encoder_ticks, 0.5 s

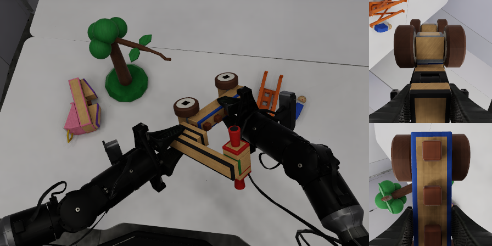R joints 24 85 -65 38 28 54, 366 -72 288, 58 57 -58, -55 -25 -80, 31. L joints -59 72 -47 -78 -17 -49, 274 14 323, 73 -61 -29, 54 26 80, 31. Camera 108 -23 870, 34 5 -94, 15 -99 0
2320,3020,1303,2484,2364,2662,31,1378,2864,1512,1158,1854,1496,31

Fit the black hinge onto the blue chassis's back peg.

2328,3017,1299,2497,2384,2656,20,1387,2891,1499,1185,1862,1469,19
